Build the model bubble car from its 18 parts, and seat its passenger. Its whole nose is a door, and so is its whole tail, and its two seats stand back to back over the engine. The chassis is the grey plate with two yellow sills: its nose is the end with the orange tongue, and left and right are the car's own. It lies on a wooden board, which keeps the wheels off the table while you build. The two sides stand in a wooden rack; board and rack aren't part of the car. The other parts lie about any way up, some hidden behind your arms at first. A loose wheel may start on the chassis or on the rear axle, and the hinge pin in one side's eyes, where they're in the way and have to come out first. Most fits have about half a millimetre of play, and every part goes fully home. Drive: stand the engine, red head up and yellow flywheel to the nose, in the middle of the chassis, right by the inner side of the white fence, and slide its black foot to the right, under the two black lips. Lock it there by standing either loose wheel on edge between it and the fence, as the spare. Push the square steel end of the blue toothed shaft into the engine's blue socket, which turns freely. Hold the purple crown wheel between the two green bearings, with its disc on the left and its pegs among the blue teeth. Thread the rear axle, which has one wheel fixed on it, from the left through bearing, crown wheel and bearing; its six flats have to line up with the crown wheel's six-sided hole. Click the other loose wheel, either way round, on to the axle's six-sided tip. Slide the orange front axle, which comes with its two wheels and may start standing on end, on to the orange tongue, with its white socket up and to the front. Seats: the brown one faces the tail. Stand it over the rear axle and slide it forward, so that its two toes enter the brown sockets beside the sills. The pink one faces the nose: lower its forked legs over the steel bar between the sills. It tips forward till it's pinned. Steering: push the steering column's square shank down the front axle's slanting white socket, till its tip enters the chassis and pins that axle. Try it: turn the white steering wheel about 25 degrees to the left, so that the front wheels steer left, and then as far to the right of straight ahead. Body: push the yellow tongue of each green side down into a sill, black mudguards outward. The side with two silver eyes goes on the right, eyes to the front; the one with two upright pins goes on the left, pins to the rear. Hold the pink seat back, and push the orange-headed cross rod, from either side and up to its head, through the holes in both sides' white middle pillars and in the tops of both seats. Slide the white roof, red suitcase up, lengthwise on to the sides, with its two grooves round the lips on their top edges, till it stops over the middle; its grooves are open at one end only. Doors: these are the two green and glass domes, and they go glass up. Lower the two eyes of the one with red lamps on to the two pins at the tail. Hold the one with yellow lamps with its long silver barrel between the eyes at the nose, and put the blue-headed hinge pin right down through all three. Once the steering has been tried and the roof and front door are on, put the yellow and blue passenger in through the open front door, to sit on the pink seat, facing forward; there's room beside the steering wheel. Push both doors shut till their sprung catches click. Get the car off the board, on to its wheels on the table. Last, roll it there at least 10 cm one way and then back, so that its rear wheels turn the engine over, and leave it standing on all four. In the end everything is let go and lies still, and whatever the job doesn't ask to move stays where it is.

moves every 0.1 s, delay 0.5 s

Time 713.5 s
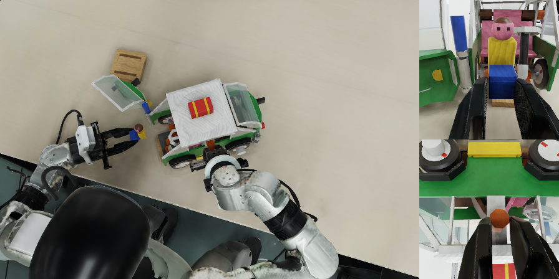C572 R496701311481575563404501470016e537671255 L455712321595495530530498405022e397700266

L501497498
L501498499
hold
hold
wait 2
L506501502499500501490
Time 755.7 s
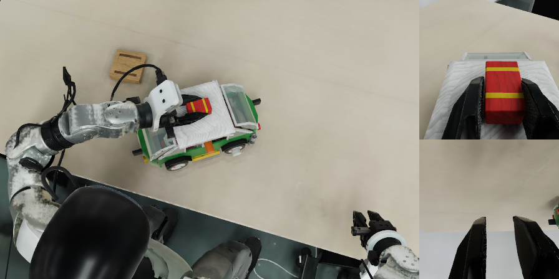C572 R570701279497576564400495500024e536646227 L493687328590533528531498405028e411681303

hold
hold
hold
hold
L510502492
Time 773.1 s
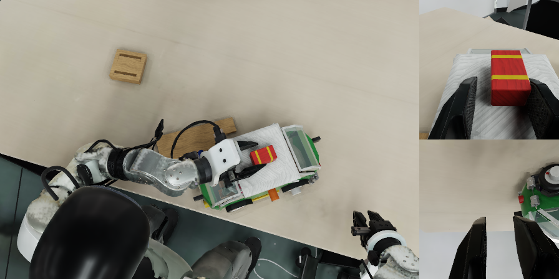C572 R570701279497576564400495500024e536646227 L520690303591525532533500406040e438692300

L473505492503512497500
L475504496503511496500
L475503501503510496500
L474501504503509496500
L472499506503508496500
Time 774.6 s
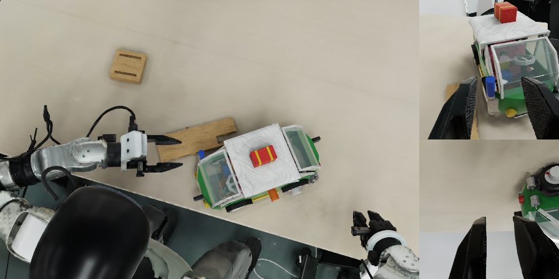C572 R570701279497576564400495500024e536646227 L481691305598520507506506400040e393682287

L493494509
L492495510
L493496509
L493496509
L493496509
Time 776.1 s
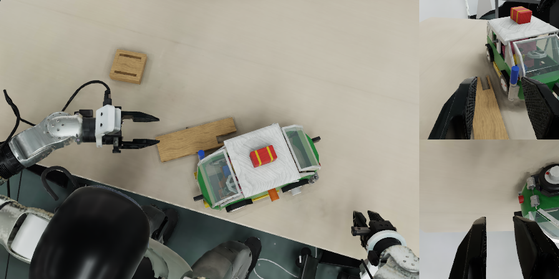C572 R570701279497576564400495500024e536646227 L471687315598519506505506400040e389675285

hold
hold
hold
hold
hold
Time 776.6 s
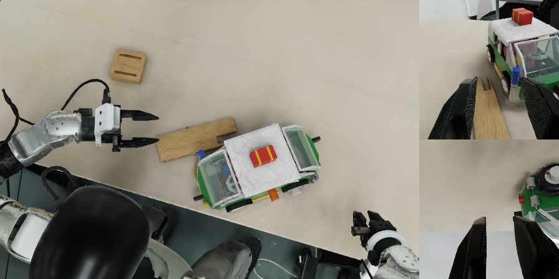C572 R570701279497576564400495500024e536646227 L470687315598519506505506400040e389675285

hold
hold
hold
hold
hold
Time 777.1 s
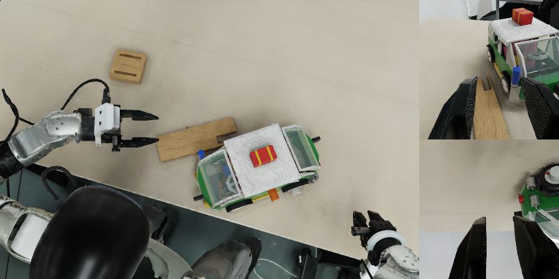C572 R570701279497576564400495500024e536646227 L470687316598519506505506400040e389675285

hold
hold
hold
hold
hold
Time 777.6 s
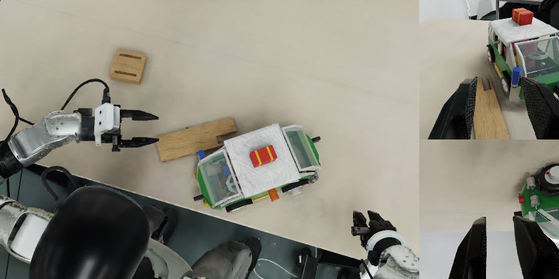C572 R570701279497576564400495500024e536646227 L470687316598519506505506400040e389675285

done
